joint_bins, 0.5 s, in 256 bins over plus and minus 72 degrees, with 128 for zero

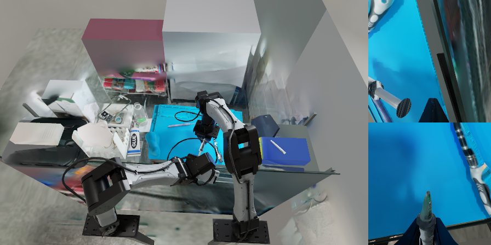R joints 19 123 101 -76 -6 37, 351 -108 62, -17 6 -98, -32 -95 0, 14. L joints -62 102 60 -22 -24 53, 245 -71 51, 55 -17 -82, -77 28 -57, 0. Camera -99 -42 938, 53 3 -85, 4 -100 -1

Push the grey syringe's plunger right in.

128 128 128 128 128 128 0 133 133 135 128 130 132 0
